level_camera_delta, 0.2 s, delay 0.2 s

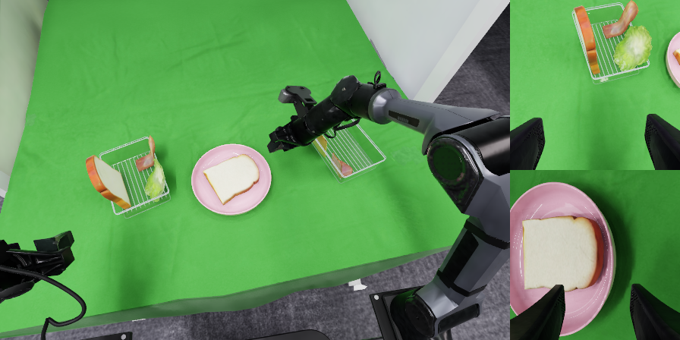R 57 584 400, -57 82 7, 74 48 46, 44. L -316 420 116, -9 74 67, 98 -6 20, 70. Camera 692, 0 87 50, 100 0 0

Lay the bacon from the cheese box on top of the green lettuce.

R532493494505503481496 L509500563488492492484
